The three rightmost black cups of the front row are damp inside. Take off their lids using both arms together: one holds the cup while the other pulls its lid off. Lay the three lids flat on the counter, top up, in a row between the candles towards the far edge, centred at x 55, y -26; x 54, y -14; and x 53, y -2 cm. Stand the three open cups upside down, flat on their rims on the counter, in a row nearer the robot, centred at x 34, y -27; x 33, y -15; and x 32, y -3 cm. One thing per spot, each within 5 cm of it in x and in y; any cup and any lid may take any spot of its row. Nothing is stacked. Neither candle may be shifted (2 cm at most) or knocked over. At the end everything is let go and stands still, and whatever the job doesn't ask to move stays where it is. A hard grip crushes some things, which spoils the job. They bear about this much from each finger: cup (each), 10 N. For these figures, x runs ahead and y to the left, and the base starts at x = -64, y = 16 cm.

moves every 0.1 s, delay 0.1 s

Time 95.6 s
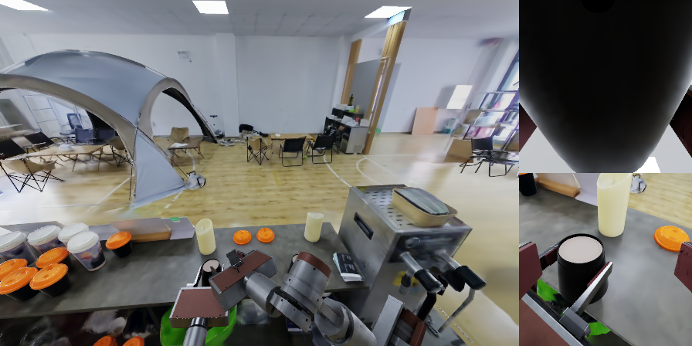C527 R473625344448550569580499560085e572643295 L458645354497506600400498497067e404664225 E500526

R499500498
hold
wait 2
L513500504500503499500e503501507
L546502513503510499500e506502525
L580505521505518498500e508503545
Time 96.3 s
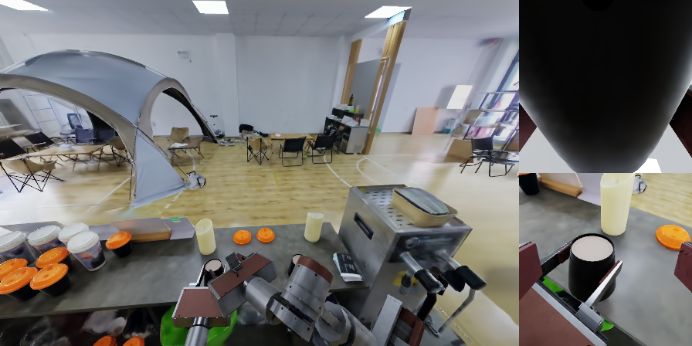C527 R473625343448550569580499560085e572642296 L463646356501506600400499502067e405664228 E500526

L599509524505523499500e510501559
L595511522504523501500e510497562
L578512517502519501500e509494554
L547509510501512501500e506495535
L517504504501505501500e502498513
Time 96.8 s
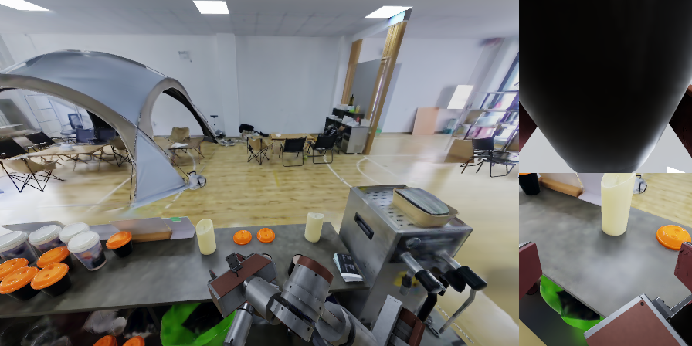C527 R473625343448550570580499560085e572642296 L509652366539500592408499539067e409663253 E500526

L502499502
hold
hold
hold
L501504500
L501508500
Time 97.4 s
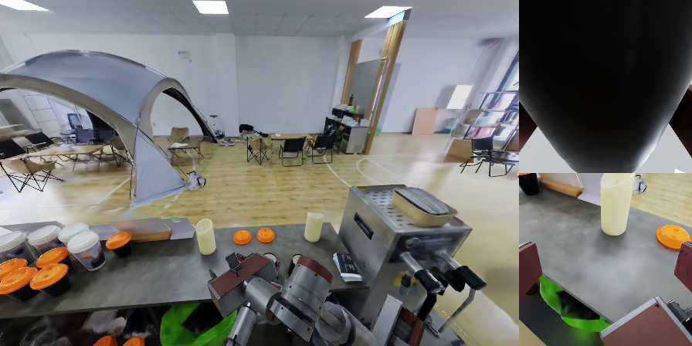C527 R473625343448550570580499560085e572642296 L510653366540500592408499540067e410663256 E500526

L500508500e507501489
L500507500e509501486
L500507500
L500506500
L500504500500499501517
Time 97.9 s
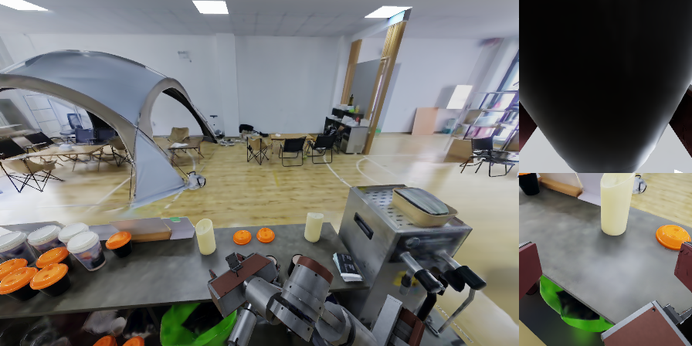C527 R473625343448550570580499560085e572642296 L511657366540500592408499540067e411663253 E500526

L500501500500499501517
L500500500500500500506
hold
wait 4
L498499495
L496498491
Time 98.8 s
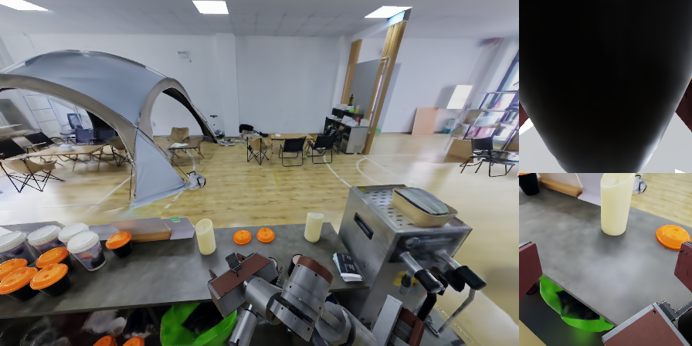C527 R473625343448550570580499560085e572642296 L511657366540500592408499540084e412663252 E500526

L495498489e500502482
L495498489e502502480
L495499488
L496498489
L497499493
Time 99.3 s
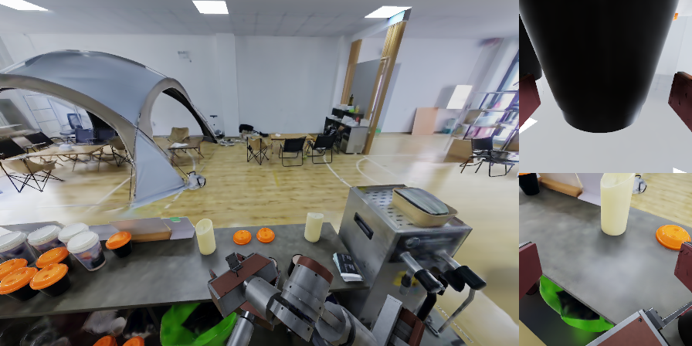C527 R473625343448550570580499560085e572642296 L508656361539500592408499539084e411664245 E500526

L497498494
L497497493e502500486
L498497494e504500486
L497496493
L496493492
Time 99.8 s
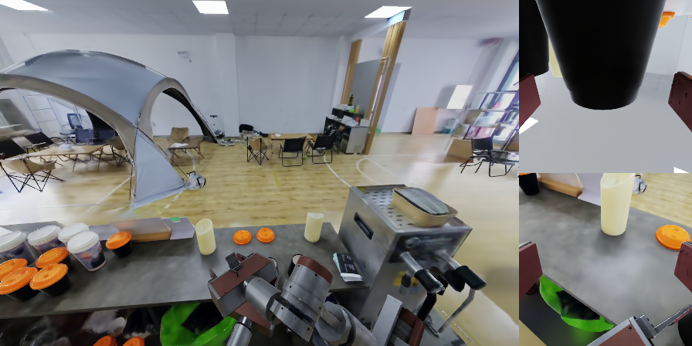C527 R473625343448550570580499560085e572642296 L507655357539500592408498539084e411664240 E500526

L497492492
L497490493
L497489493
L498490494
L499495496491500479500e507498488
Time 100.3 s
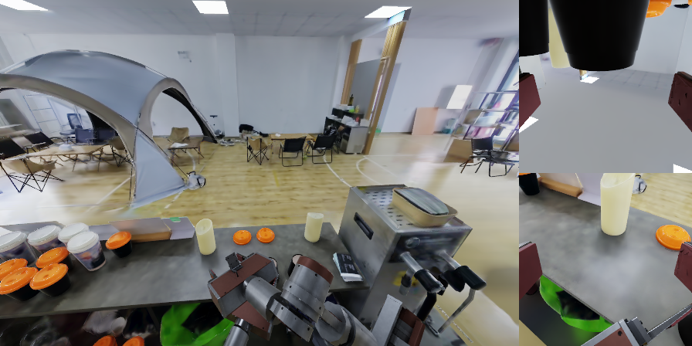C527 R473625343448550570580499560085e572642296 L505649353539500592408498539084e411664235 E500526

L500499499482500458500e507498489
L500500500480500455500
L500499500481500454500
L500500500481500454500
L500500500481500455500
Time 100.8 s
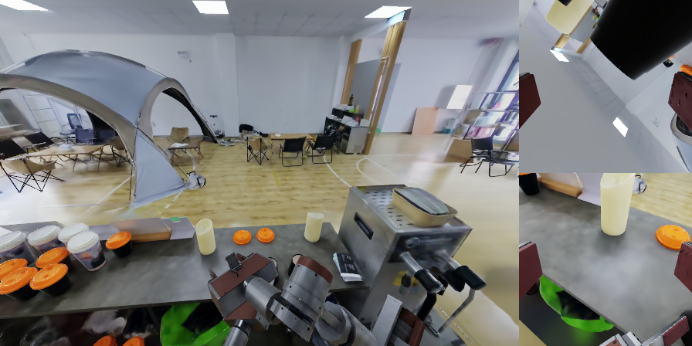C527 R473625343448550570580499560085e572642296 L505649353539499592438574527084e413664231 E500526

L500500500480500455500
L500500500480500454500
L500500500481500454500e498500502
L500499500481500455500e497501504
L500499500481500455500
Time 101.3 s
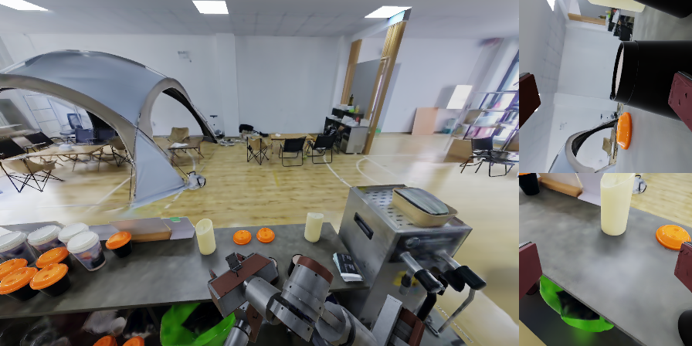C527 R473625343448550570580499560085e572642296 L505649352539500592522597491084e415663230 E500526

L500500500480500454500
L500500500481500455500
L500500500481500454500
L500499500481500455500
L500499500481500455500
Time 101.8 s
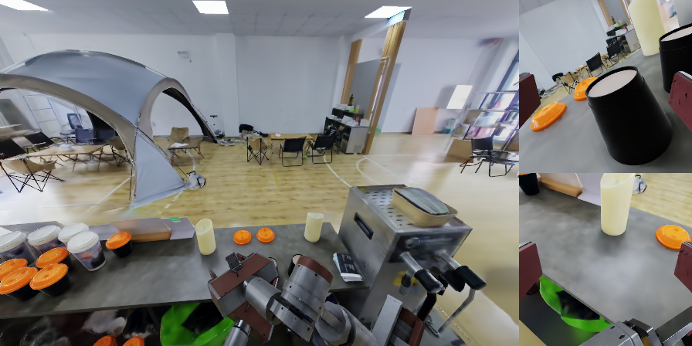C527 R473625343448550570580499560085e572642296 L505649353539500592587534464084e414663230 E500526

L500500500489500476500e497501504
L500500500498500496500e496501504
hold
hold
hold
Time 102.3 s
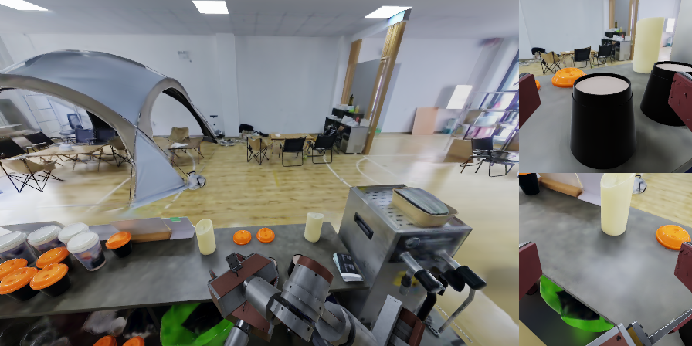C527 R473625343448550570580499560085e572642296 L505649352539500592592500461084e413663230 E500526

hold
L488504500500498501500e493500498
L457515501500493504500e473502496
L419523501500486506500e447502495
L387522499501481508500e426498495
L369511496504479509500e413491496
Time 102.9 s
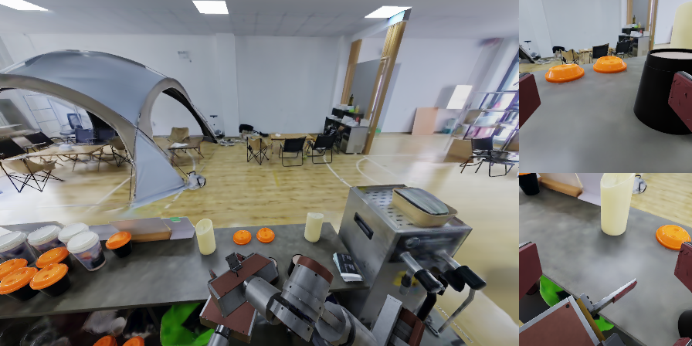C527 R473625343448550570580499560085e572642296 L480655353524502597597506476084e398663229 E500526

L364494492507479508500e408482499
L374479489510481507500e412474503
L395469488510484506500e426471506
L420468489509488504500e443473506
L454478493506494502500e465481504
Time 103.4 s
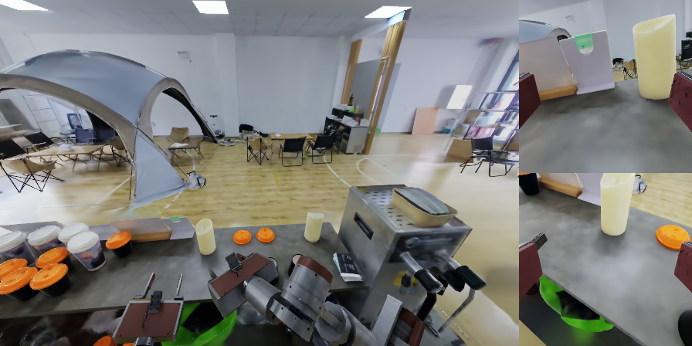C527 R473625343448550570580499560085e572642296 L417646349490488599598518512084e357654229 E500526

L484491497502498502500e486492501
L497498499
hold
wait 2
L495502501500500499500e498498498
L481510504498498498500e496496491
